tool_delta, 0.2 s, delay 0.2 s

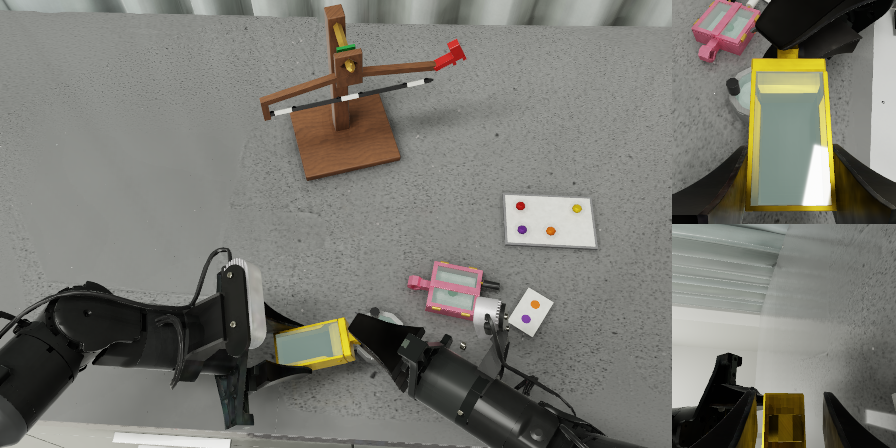R 10 617 198, -80 14 58, 20 98 3, 33. L -75 623 185, 74 66 10, 15 -1 -99, 40. Camera 715, -4 88 47, 100 4 0

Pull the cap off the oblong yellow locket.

R496497503501501501501 L500500500500500500460
